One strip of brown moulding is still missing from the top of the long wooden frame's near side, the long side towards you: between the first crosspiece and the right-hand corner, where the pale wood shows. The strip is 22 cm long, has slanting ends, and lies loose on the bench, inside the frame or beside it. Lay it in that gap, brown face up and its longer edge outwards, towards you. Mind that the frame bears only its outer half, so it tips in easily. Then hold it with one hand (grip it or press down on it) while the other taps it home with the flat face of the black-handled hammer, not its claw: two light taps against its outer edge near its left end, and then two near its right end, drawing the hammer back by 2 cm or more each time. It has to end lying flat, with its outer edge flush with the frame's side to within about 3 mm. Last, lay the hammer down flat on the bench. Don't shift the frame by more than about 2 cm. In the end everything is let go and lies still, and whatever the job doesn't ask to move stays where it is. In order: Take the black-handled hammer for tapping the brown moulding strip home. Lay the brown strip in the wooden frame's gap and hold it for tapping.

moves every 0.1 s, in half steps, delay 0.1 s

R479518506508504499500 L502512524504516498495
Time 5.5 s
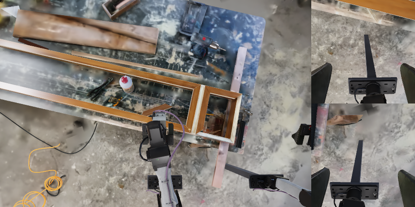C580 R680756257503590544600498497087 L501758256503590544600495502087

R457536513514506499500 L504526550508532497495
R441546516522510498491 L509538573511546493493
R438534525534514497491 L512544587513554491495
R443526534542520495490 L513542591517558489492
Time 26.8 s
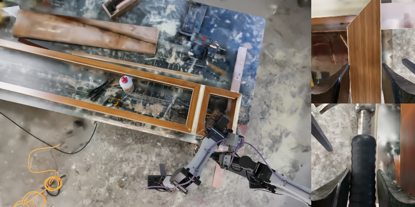C580 R580796232417551524521490597033 L590798256562577482473499404038

R545506574498530498490 L494508496496498504490
R531508546498520498490 L494506496
R518506523498514498490 L494506496
R504508500498506496490 L494506498
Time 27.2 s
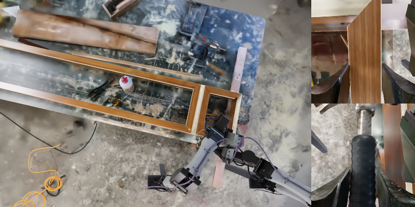C580 R583796239419551529528490596033 L591798256562576482474498403037

R490508477500500496490 L494506498
R479508454500492496490 L494506496
R471508436498486496490 L494506496
R501504430496488498490 L494506496
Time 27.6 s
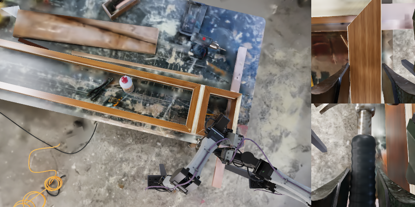C580 R581796234418551526524489597033 L591798256562576482474498403037

R537502437494494496490 L494506496
R554502452492502495490 L494506496
R580512452490502493490 L494506496
R596532449487500489490 L496506496
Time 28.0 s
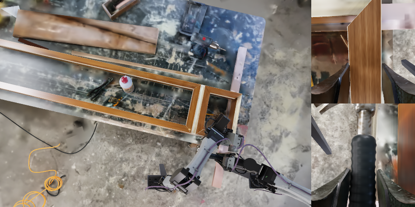C580 R582791229415547524520488597033 L591798256562576482474498403037

R604548448483498485490 L496506496
R612552452481496483490 L494506498
R613550460481494483490 L494504498
R605552462483492483490 L496504498
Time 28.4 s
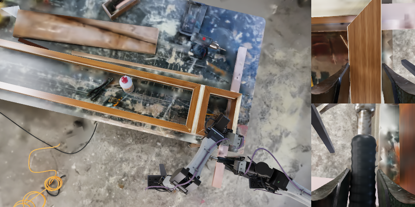C580 R596788225414545523521490597033 L591798256562576482474498403037

R599556461483488483490 L496504496
R589560461481484483490 L496504498
R583562462479482482490 L496504498
R559560458479482482490 L496504498
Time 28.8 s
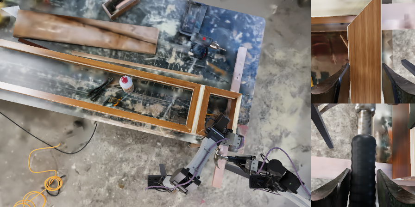C580 R608788227414546524521490597033 L591798256562576482474498403037

R547558457479482484490 L496504498
R539552461479482488490 L496504500
R538546469479486490490 L496504498
R532542470479488492490 L496504498
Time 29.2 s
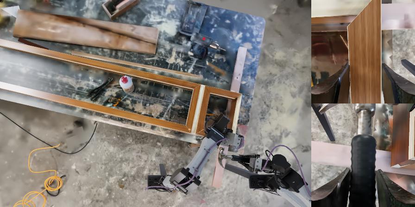C580 R614790228415548521518490598033 L591798256562576482474498403037

R525540466479490492490 L496504498
R520536467479494492490 L496504500
R518534471479496492490 L496504498
R520534475479500492490 L496504498
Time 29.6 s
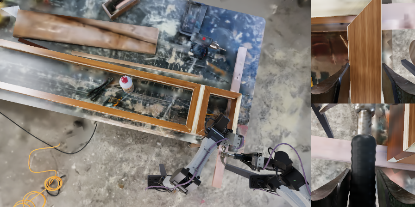C580 R616791230415548521518490598033 L590798256562576482474498404037

R518534473478500494490 L496504498
R514532469478498494490 L496504500
R511532463478494494490 L496504500
R509532461478494494490 L496504500
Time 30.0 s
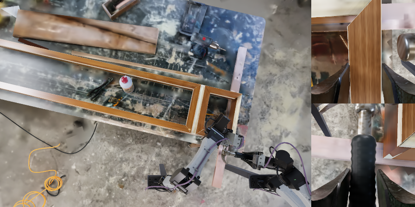C580 R617791231415548523520490597033 L590798256562576482474498404037

R509532461478494494490 L496504498
R509532463478494494490 L496504498
R509530465478496494490 L496504498
R508528471482496495490 L496504498
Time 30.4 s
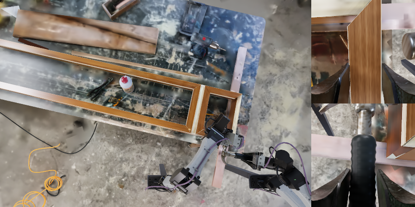C580 R617792229415549519519493598033 L590798256562576482474498404037

R508524477486498495490 L496504498
R505520484490500495490 L496504500
R505516490494500496490 L496504500
R502508494 L496504498
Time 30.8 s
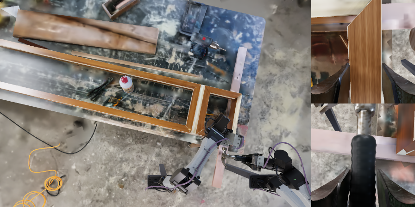C580 R618795227416552516518498598033 L590798256562576481474498404037

R500504498 L498504498
L496504498
L496504500
L496504500
L496504498
L498504498
L498504498
L496504500
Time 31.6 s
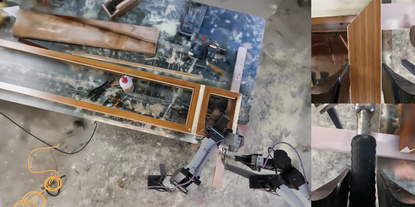C580 R618796226416553516518499598033 L590798256562576481474498404037

L496504500
L496504500
L498504498
R509498513500508502490 L496504498
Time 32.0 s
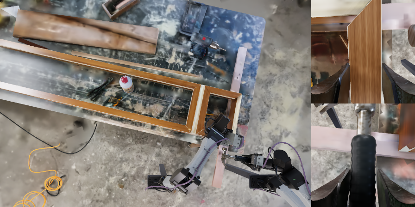C580 R619796226417553516518499598033 L590798256562576481474498404037

R518498527500514502490 L494504500500496504490
R529498538500522502490 L494504500
R537496547500526502490 L494504498
R526496532500518502490 L494504498
R513496517500510502490 L494504500
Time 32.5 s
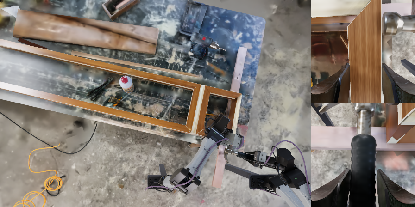C580 R623796231419553524528500596033 L590798256562576481474498404037

R492498495502496500490 L494504498
R478498478502484500490 L494504498
R467498463502476500490 L494504500
R460496451502470500490 L494504500
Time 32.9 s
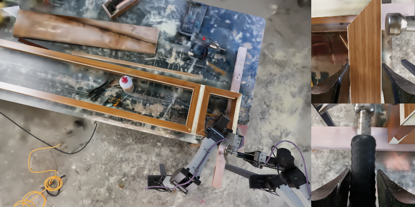C580 R621796229418553521525500597033 L590798256562576481474498404037

R472496468502480500490 L494504498
R487496487502492502490 L494504498
R512496523502512502490 L494504498
R527496546502524502490 L494504498
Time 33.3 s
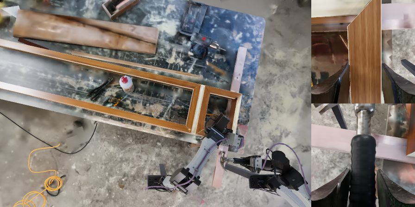C580 R617796223416553511513500599033 L590798256562576481474498404037

R542496561502534502490 L494504500
R547496564502536500490 L494504498
R531496542502524500490 L494504498
R516496523502512502490 L494504500
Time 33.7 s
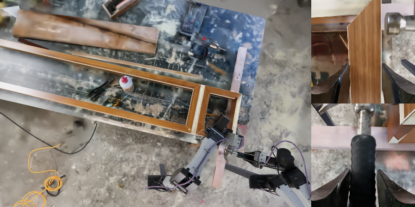C580 R623796231419553524529500596033 L590798256562576482474498404037

R509496517502508500490 L494504498
R496496504502500500490 L494504498
R487496491504492500490 L494504498
R479496484504486500490 L494504498
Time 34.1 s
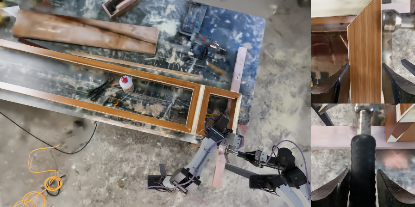C580 R623796231419553524528500596033 L590798256562576482474498404037

R481494487504488500490 L494504498
R483494487502490502490 L494504498
R485494489502492502490 L494504498
R485494489502492502490 L494504500
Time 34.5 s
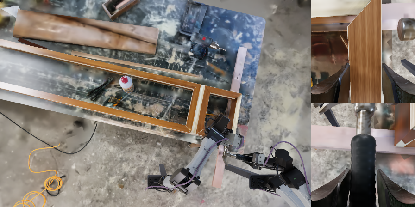C580 R620796227417553518521500598033 L590798256562576482474498404037

R487494489502492502490 L494504498
R487494491502492502490 L494504498
R487494491502492502490 L494504498
R487494491502492502490 L494504498
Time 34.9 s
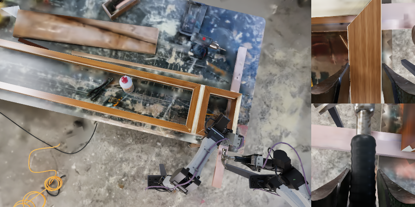C580 R618796225417553514517500599033 L590798256562576482474498404037

R490494495502494502490 L494504498
R494494502 L494504498
R496494504 L494504498
R496494504 L494504498
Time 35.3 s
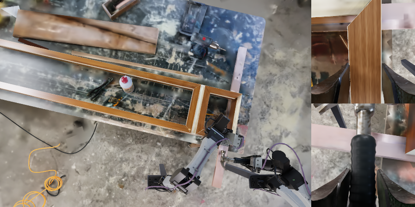C580 R617796224416553512514500599033 L590798256562576481474498404037

R496494504 L494504500
R496494504 L494504498
R496494504 L494504498
R496494504 L494504498
R496494504 L494504498
R496494504 L494504498
R496494504 L494504498
R498494502 L494504498
R498494502 L494504498
R498494500 L494504498
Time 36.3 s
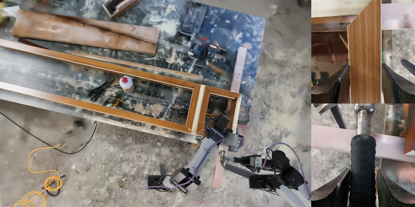C580 R617796224416553512514500599033 L590798256562576481474498404037

R498494500 L494504498
R498494500 L494504498
R498494500 L494504500
R498494500 L494504498
R500494500 L494504498
R500494502 L494504500
R500496502 L494504498
L494504498
L494504498
L494504498
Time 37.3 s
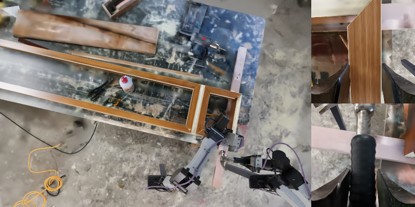C580 R617795224416552512513499599033 L590798256562576481474498404037

L494504498
L494494502498494502490
L492486503498494500490
L494486504498494500490
L496486504
L496490506
L496494506
L496494506
L496494506
L496494506
L496494506
L496494506
L498494506
L498494506
L498494506
L498494506
L498494506
L498494506
L498494506
L498494506
L495494508498492500490
L491494509496488500490
L493494510496488500490
L495494510496490500490
L499494510498492500490
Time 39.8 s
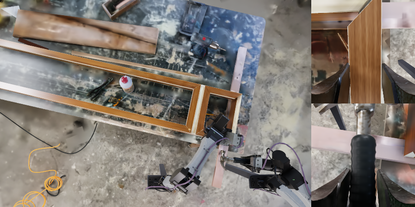C580 R617795224416552512513499599033 L589798255562576481476496403037

L499494510500492500490
L499494510500492500490
L499494510500492500490
L499494510500494500490
L499494510
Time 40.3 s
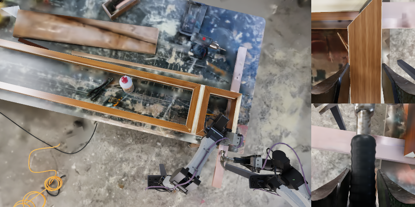C580 R617795224416552512513499599033 L589798255562576481476495403037

L499494510
L501494508
L503494508
L505494508
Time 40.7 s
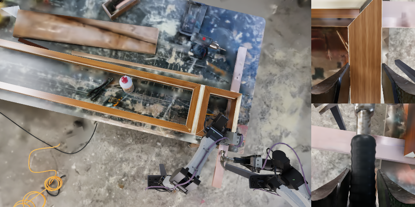C580 R617795224416552512513499599033 L589798255562576481478493403037

L505494508
L505494508
L505494508504502496490
L511492509508504495490
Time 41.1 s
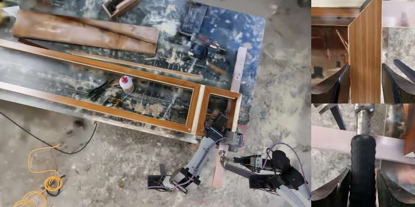C580 R617795224416552512513499599033 L588798255561577481479493402037

L517492509511506493490
L523490510513508491490
L523492510513508491490
L521490510513508491490
L521492510513508491490
L521492508513508493490
L521492508513508493490
L519492507513508493490
L517492511513506493490
L517492511511506493490
L517492511511506493490
L515492511509506493490
L511492511507504492490
L509492509504502494490
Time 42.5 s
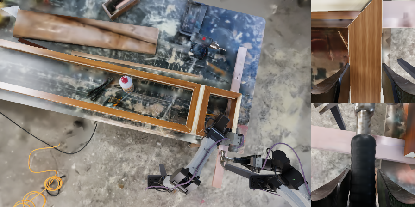C580 R617795224416552512513499599033 L589798256561577482477496403037

L507492509504502494490
L508492507504502494490
L506494506502500494490
L506494504
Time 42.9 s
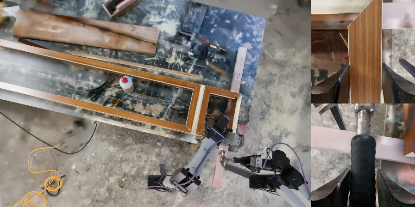C580 R617795224416552512513499599033 L590798256561577483476497403037

L504494504
L502496504
L502496504
L502496504
L502496504
L502496502
L502496502
L502496502
L502496502
L502496502
L502496502
L502496502
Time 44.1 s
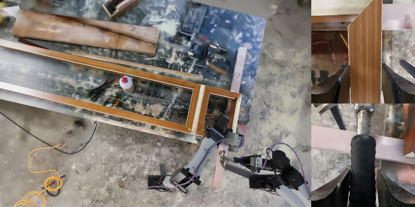C580 R617795224416552512513499599033 L590798256562576482476497403037

L502496502
L502496502
R484500473500486500490 L498500498500498502490
R468502445498472498490 L494504494496498504490
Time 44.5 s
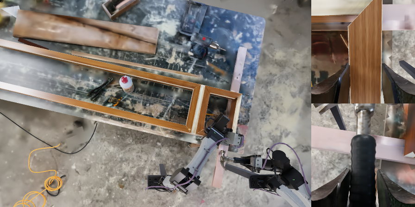C580 R617795224416552511513499599033 L590798256562576482476497403037

R470502448498474498490 L494504494
R466504451498474496490 L494504494
R459506459498476494490 L494504494
R442506470501480492490 L494504494
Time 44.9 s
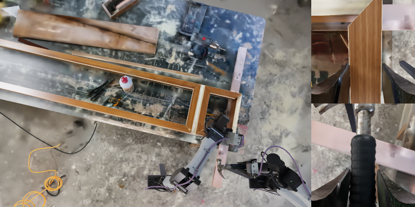C580 R611797213416554494493501600033 L590798256562576482476497403037

R427500489507488492490 L494504494
R414494522514506497490 L494504494
R403486541520518503490 L494504494
R424482546519522507490 L494504494
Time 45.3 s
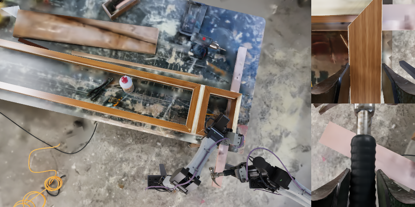C580 R601801208422561485483503598033 L590798256563576482476497403037

R420478552519526511490 L494504494
R412476554519530513490 L494504496
R422474546517526513490 L494504496
R418472552517532515490 L494504496
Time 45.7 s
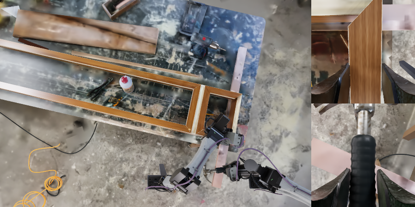C580 R592802211422563492488499599033 L590798256563576482476497403037

R415466560517538519490 L494504496
R416462576518544523490 L494504496
R427458587518546525490 L494504496
R448454580516540525490 L494504496
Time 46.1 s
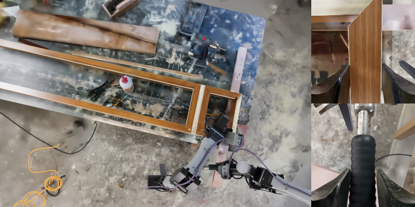C580 R584804216422562503499495600033 L590798256563576482476497403037

R462448575514536523490 L494502496
R473448570514532523490 L494502496
R479450571512530521490 L496502496
R485454569513530519490 L496502494
